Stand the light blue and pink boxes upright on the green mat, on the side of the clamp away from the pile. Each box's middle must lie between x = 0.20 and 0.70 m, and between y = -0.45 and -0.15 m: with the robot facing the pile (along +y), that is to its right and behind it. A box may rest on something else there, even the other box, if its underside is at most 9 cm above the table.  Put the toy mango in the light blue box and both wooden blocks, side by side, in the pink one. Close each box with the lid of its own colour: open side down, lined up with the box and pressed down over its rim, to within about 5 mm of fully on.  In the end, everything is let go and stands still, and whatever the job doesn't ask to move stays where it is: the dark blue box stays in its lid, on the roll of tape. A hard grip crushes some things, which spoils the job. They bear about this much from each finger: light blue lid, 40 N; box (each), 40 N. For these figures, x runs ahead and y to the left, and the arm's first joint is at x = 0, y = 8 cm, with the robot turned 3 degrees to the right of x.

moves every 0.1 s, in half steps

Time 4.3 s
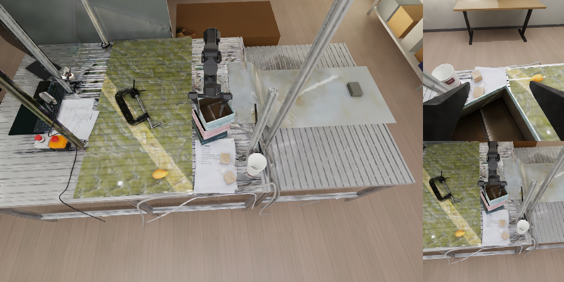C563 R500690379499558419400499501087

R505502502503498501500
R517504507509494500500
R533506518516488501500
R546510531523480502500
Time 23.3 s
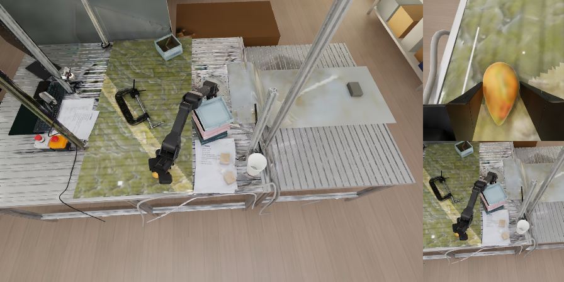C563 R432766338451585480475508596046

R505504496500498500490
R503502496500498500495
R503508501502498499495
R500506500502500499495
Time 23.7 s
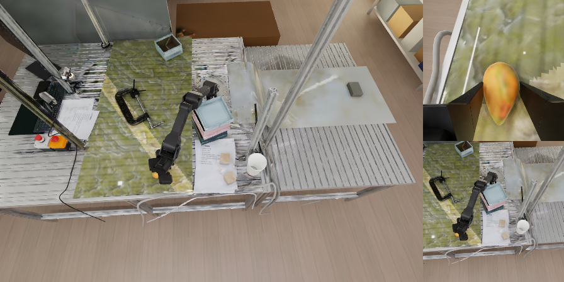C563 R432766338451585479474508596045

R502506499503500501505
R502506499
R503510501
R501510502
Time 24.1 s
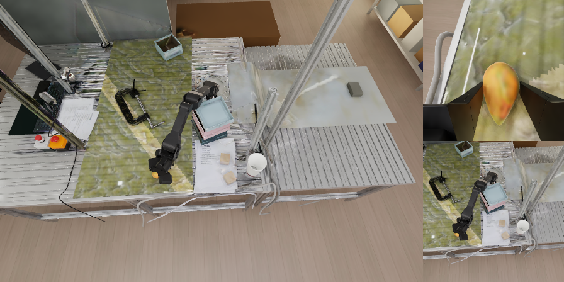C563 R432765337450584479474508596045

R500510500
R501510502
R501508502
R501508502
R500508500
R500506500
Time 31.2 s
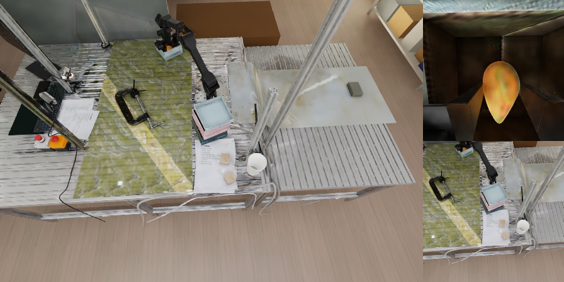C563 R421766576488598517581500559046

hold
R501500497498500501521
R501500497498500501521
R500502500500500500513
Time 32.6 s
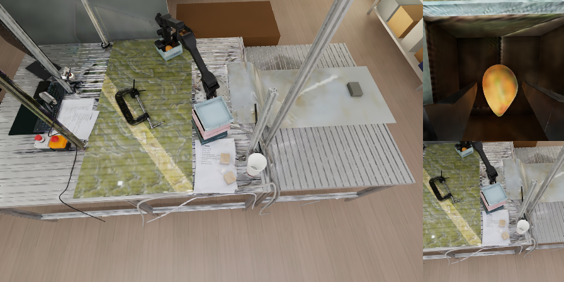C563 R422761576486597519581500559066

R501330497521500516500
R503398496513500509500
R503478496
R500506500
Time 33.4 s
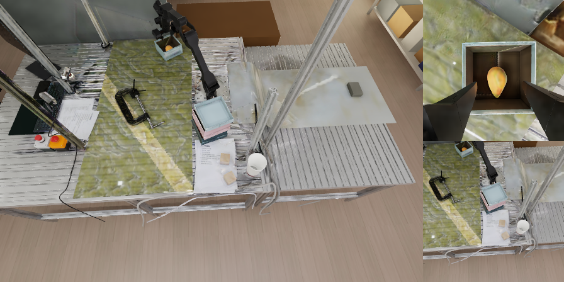C563 R421743576481594527581500559066

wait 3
R496500497
R485496487500496500500
R471492472500490500500
R456488455500486500500
R446486437500482500500
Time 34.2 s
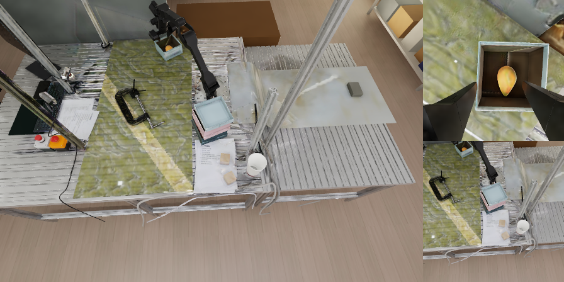C563 R415741570479594526576500565066

R435484420500476500500
R430480405500472500500
R424474388500470500500
R424474370500466500500
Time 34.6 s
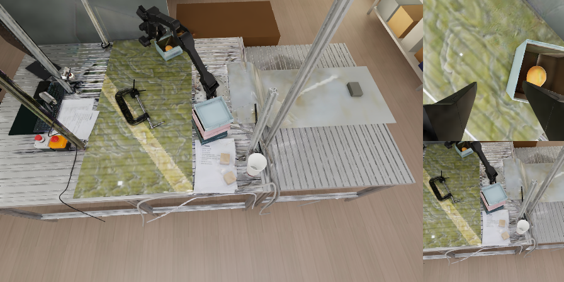C563 R400737550474594521562499578066

R427472353500462500500
R431470338502458499500
R442468324502456499500
R454466311500454500500
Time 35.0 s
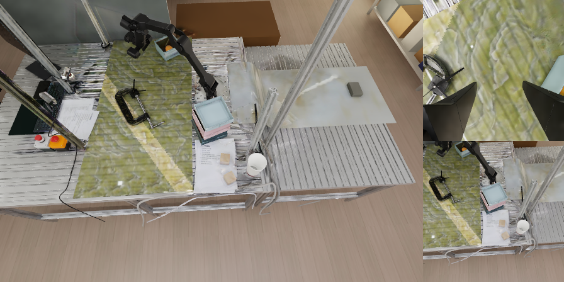C563 R387730516469594513537499593066

R468468300499452498500
R487468293499450498500
R507466288500448500500
R527468288500446500500
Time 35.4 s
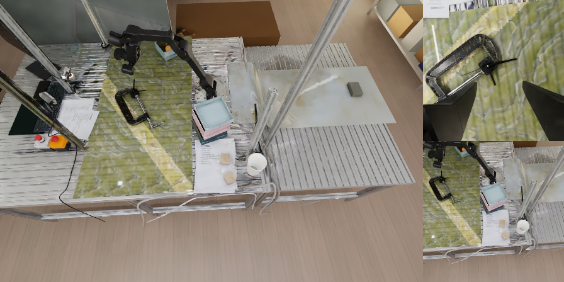C563 R385723475467594502502499600066

R548466291502444499500
R570468295502444499500
R590470304500444500500
R607470316500442500500
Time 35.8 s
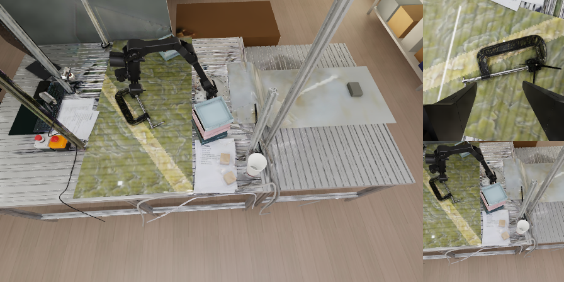C563 R400716434469594489463499593066

R624470334502442499500
R641472350502442499500
R652474367500442500500
R659476388500442500500
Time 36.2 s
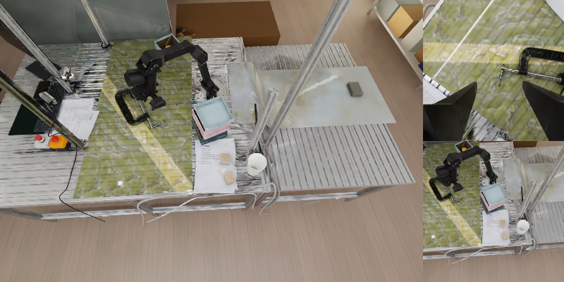C563 R428711404476595478429498571066

R663478409500442500500
R666480429500444500500
R665480450501446502500
R660482468501448502500
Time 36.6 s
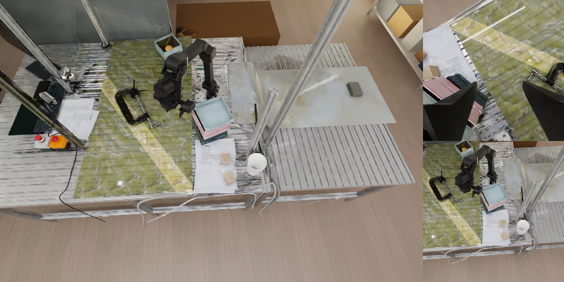C563 R461706391486594470408498538066

R653484486502448499500
R644488500502450499500
R637488512500452500500
R625490520500456500500
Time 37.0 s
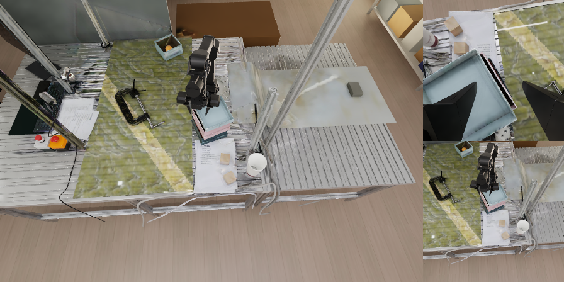C563 R490703391496595468400498505066

R611492529500458500500
R599494535500460500500
R587494538501464502500
R575494537501468502500
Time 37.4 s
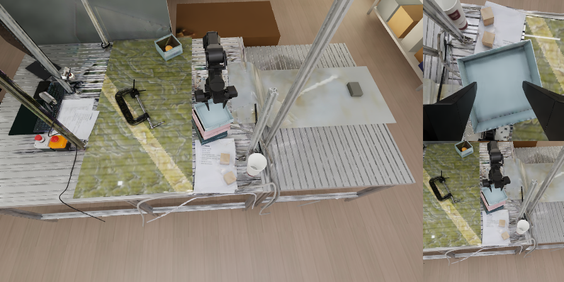C563 R509702398505595468402498478066

R564496536500470500500
R550498536500474500500
R542498531500480500500
R532498525500484500500
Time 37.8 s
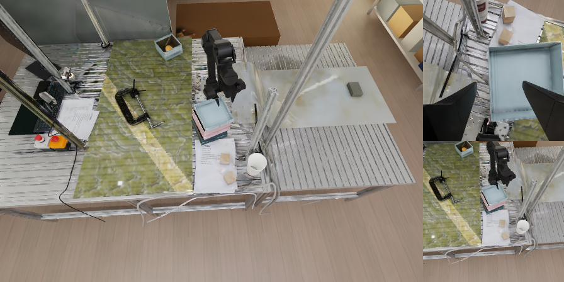C563 R519701404510595469408497462066

R521500516500488500500
R511500510500492500500
R504500505
hold
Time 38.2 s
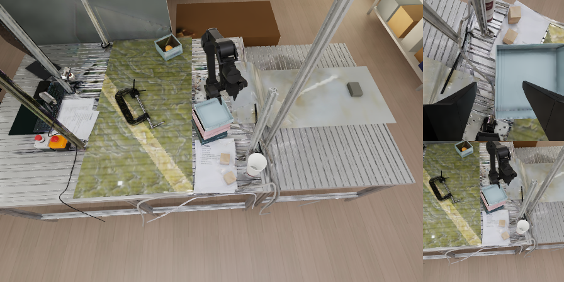C563 R521701406511595470409497458066

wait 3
R502518499505500502500
R504560498513502505500
R503592501519504507500
R502584504516502506500
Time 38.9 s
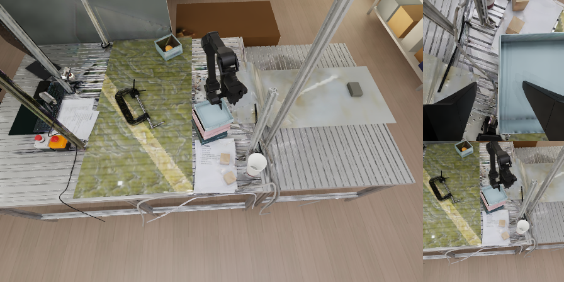C563 R522713406508597478409499459066

R499540503508500503500
R500508500
hold
hold
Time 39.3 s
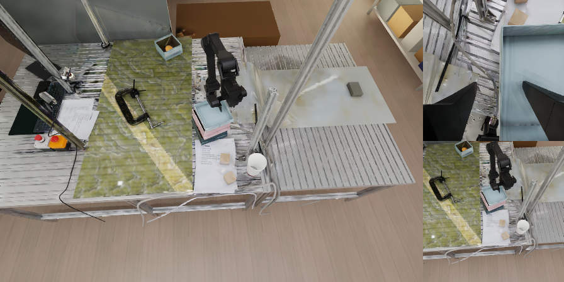C563 R522716407508598480409499459066

hold
hold
R500500500500500500460
R500500500500500500460
R500500500500500500460
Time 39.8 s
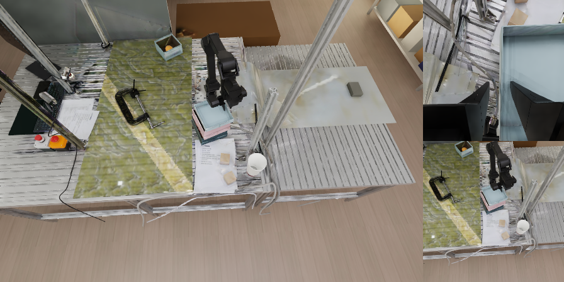C563 R522716407508598480409499459019

R500500500500500500476
hold
hold
R500500500500500500505
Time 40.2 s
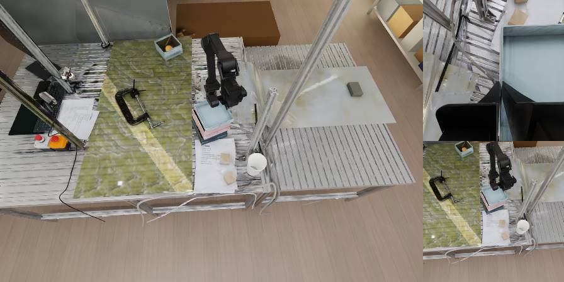C563 R522716407508598480409499459001

R500500500500500500505
R500500500500500500505
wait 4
R501484497
R501456497
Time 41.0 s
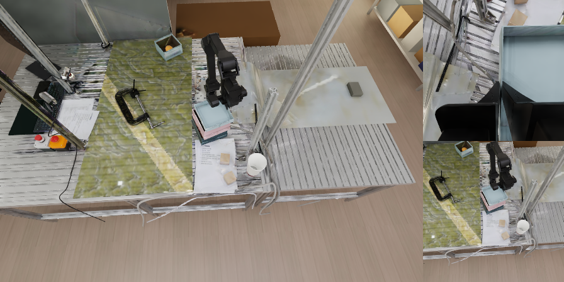C563 R522713406508598480409499459002

R502448499
R501470502
R500494500
hold
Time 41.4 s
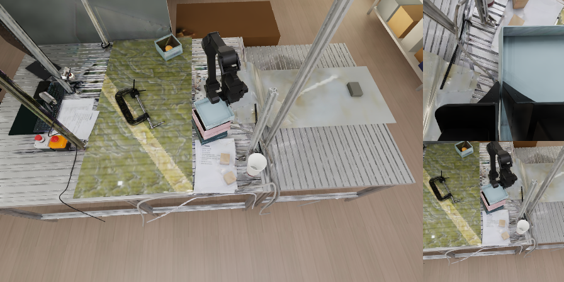C563 R522708406508598480409499459002

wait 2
R492498493497508499500
R467494474495526498500
R433486452489550496500
R401480441484568494500
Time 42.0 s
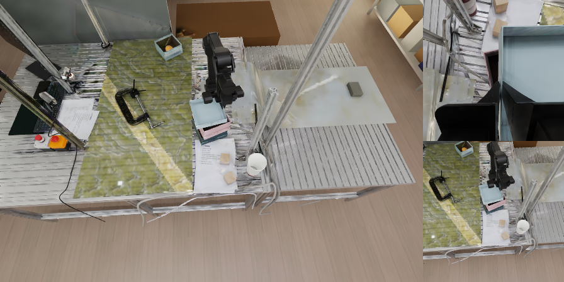C563 R513707400504596474402499481002

R377476442481580493500
R366474451481582493500
R368474466482574495500
R389480480483560497500
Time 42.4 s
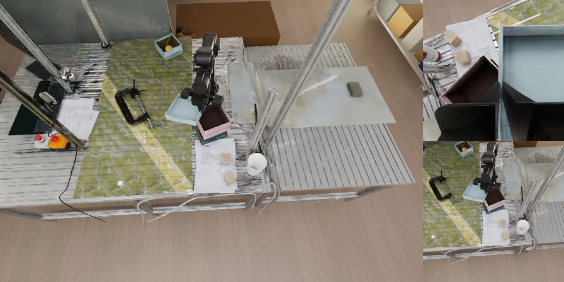C563 R487702391490593464406503534002

R429486492488538499500
R472494498496516500500
R496498500
hold
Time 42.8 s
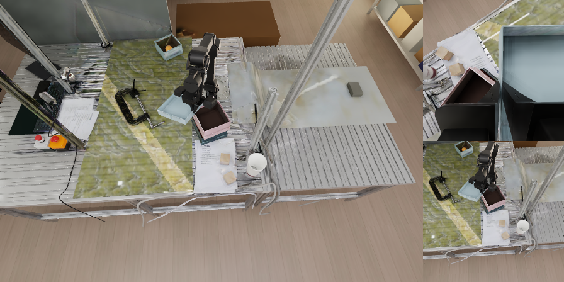C563 R481701391486591462411505545002

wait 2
R496500500500502500500
R483502497497508499500
R465506497495518498500
R446510499493528499500
R429512501490536498500
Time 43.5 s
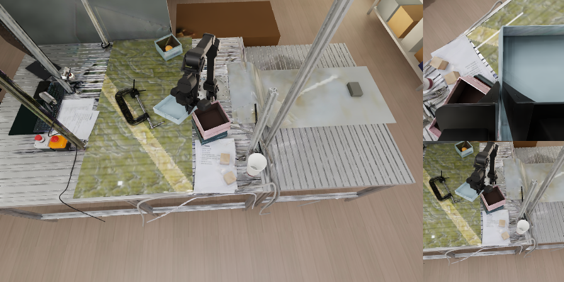C563 R473703390481590461418507557002

R412514507487544500500
R396518514484552499500
R383520525482558500500
R373520541480564501500
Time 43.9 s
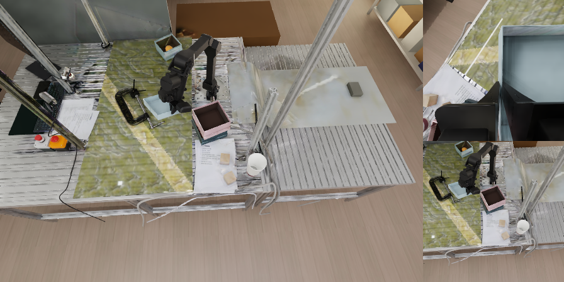C563 R451707394466586461444515581002

R366524558479570501500
R359524576475574503500
R360526596474576506500
R364524619472580507500
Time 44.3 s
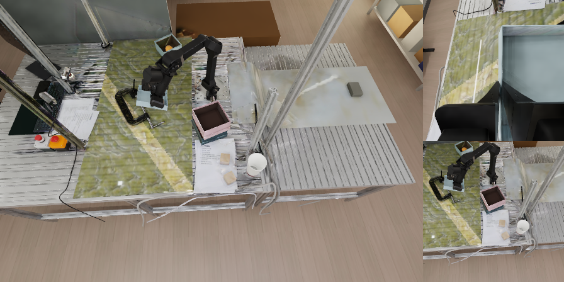C563 R424712411446579471491529595002

R372526641473582509500
R385526662472584511500
R401526678470584517500
R424524692471584518500
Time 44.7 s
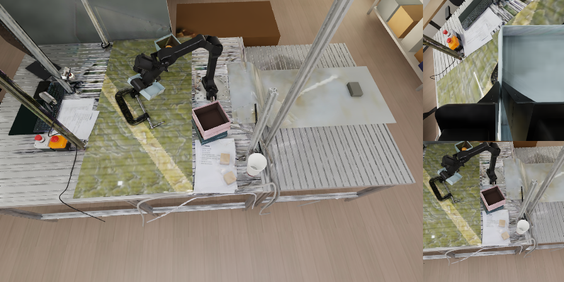C563 R402718444428569495540548578002

R448522702470582521500
R472522709474582524500
R496520708475580527500
R520518703478578528500
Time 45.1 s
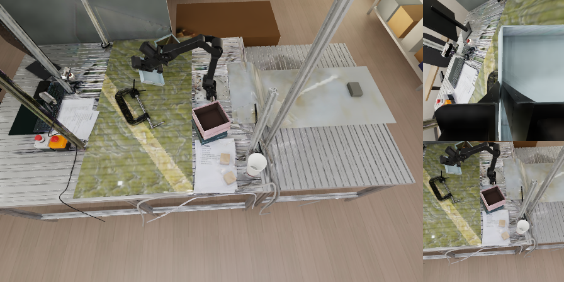C563 R398723486423558527564567537002

R542518695479574530500
R563516683482572531500
R577512665486566531500
R588510646489562532500
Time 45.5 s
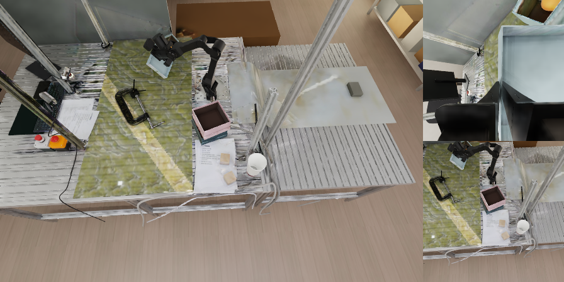C563 R411726521433547557556583497002

R595510629491558531500
R597508611493552528500
R595508592496546524500
R586504572498540523500
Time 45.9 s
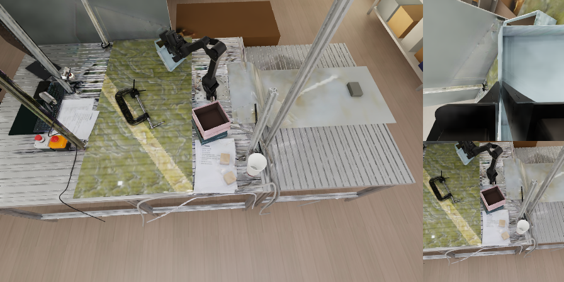C563 R430728542449539577535591477002

R576504557499534521500
R562502541499526516500
R545502529501518511500
R526500517501510506500
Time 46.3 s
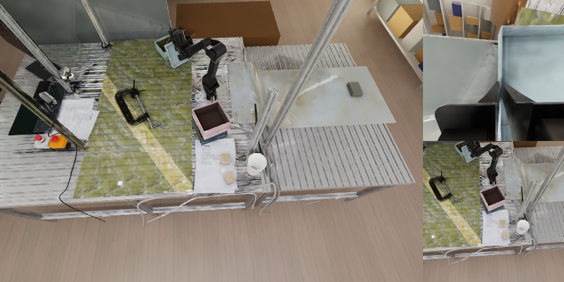C563 R441729550459534585522594473002

R510498506
hold
hold
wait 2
R502504499511500510500
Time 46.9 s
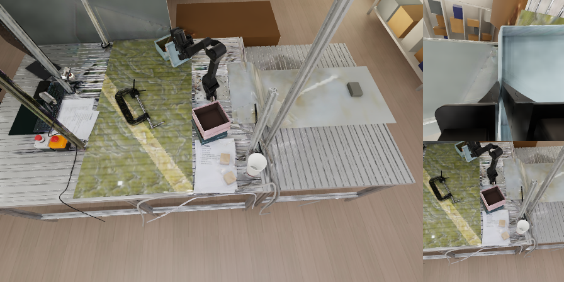C563 R442729550460533586520594474002

R502508499525500519500
R502512499527500520500
R500508500523500516500
R502508499517500512500
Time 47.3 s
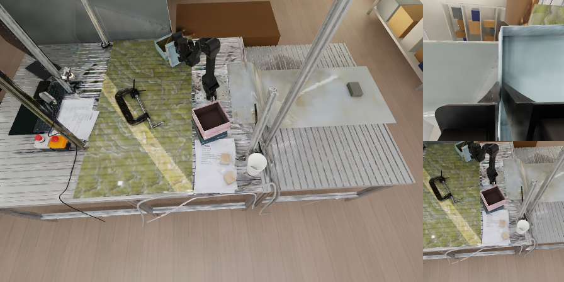C563 R442730551457513589508599490002

R501510497513500509500
R500510500511500508500
R500510500510500506500
R500510500509500505500
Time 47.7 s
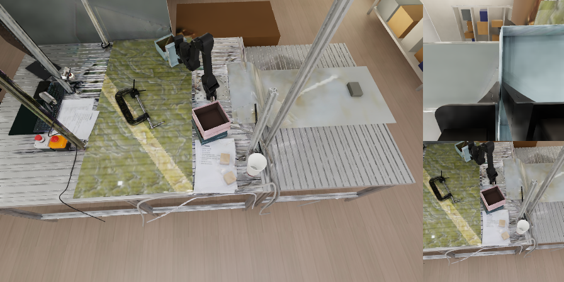C563 R442732550456503590502600497002

R502508499507500505500
R500510500
R499510498
R500512500
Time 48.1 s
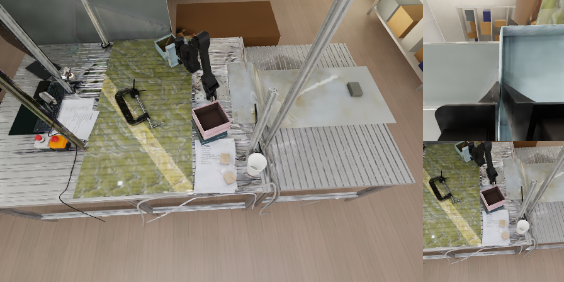C563 R442733550456500590500600500002

R500510500
R500510500
R499508498
R500506500
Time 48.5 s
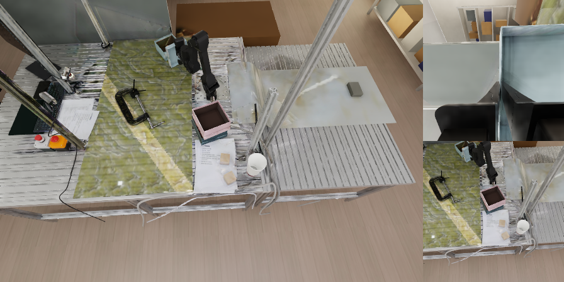C563 R442734551456499590499600501002

R500506500
R500506500
R499506498
R500506500
R502504499
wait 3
R500502500499500498540
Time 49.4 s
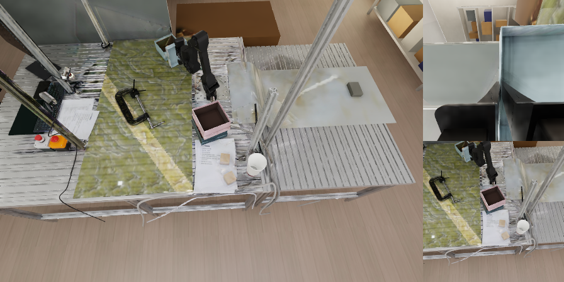C563 R442734550456500590500600500009

R500502500499500498540
R500500500500500500536
R500494500503500501514
hold
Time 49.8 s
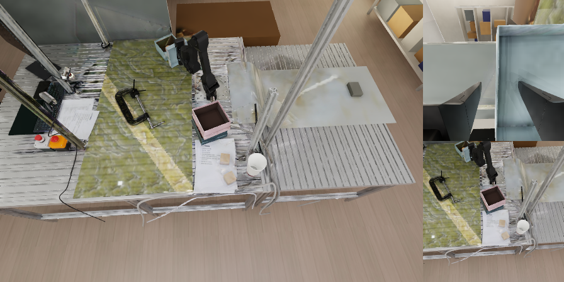C563 R442735550456500590501600500053

hold
hold
hold
R503500496488498493500
R506502495474496483500
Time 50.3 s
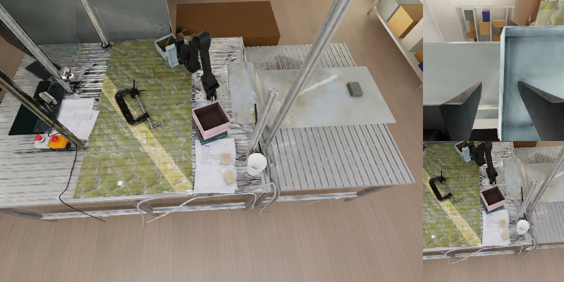C563 R443734550456506590504600495052

R510506493467496478500
R510506493470494479500
R509500496471494481500
R508500498470496479500
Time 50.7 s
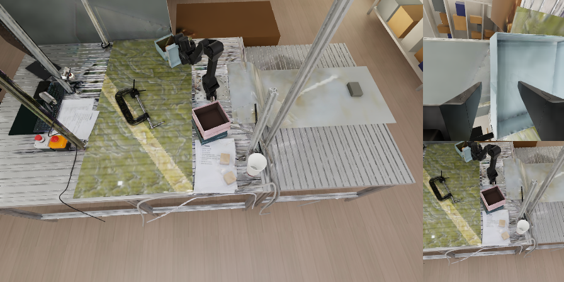C563 R445736549456532584519595474052

R509498505470496479500
R511496510470496479500
R512496512468494480500
R511496513470494479500
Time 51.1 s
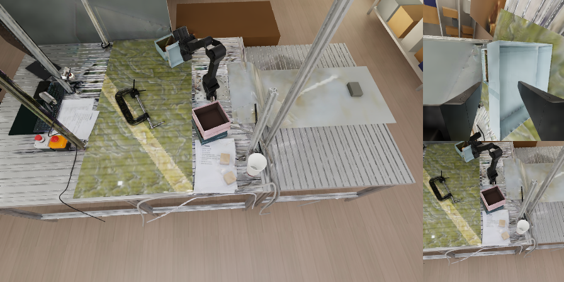C563 R447735550460556573533583455052

R510498511470494479500
R510498511470496479500
R512498512470496479500
R511498513470496479500
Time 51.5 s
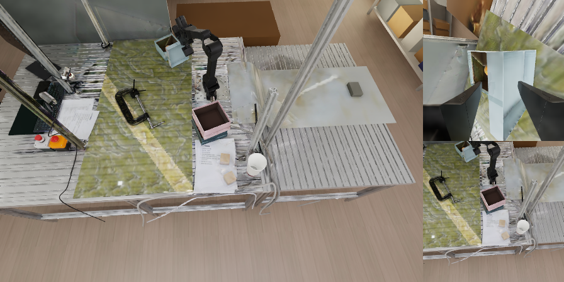C563 R449735553467575558546566440052

R511502513471494481500
R509500514474496483500
R507500510481498487500
R504500509483496488500
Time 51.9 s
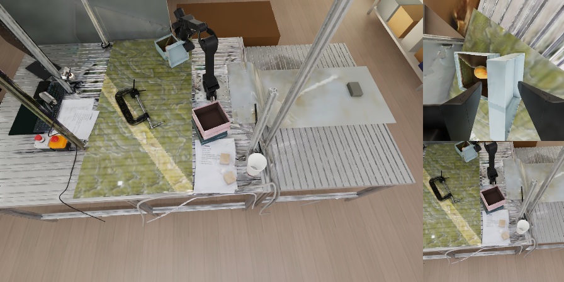C563 R451735555475587543554550432052

R505502511482496486500
R505500511483498488500
R505500506487498491500
R505500506488498493500
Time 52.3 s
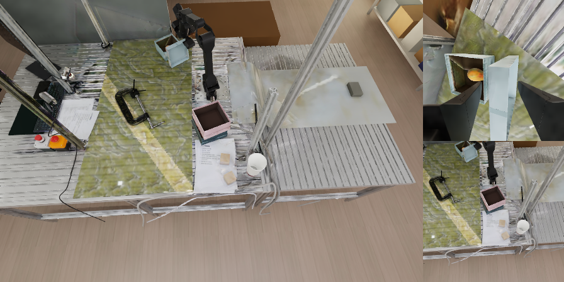C563 R452735557481592533558538428052

R506502508487498491500
R503500507487498491500
R503500507487498491500
R503500507490498494500
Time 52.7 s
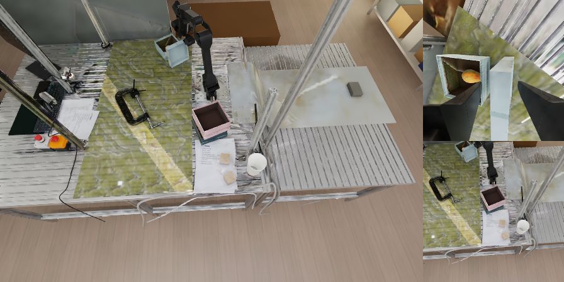C563 R453735558486596524561527426052

R504502505487498491500
R505502506483496488500
R503502507481496487500
R504502503487498491500
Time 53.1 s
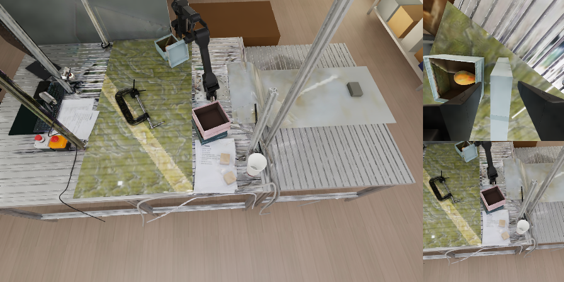C563 R454735559492599512564514425052

R503502505487498491500
R505504506482498486500
R505504506480496485500
R504502503489498492500
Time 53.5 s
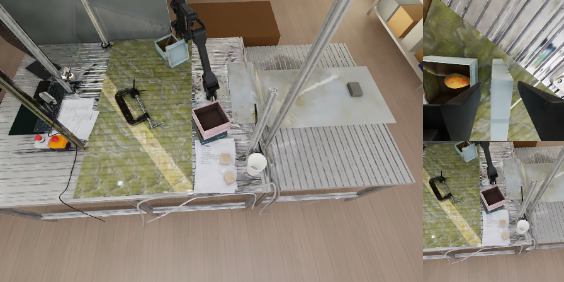C563 R454736560500600501566500425052

hold
hold
hold
hold
R500500500500500500495
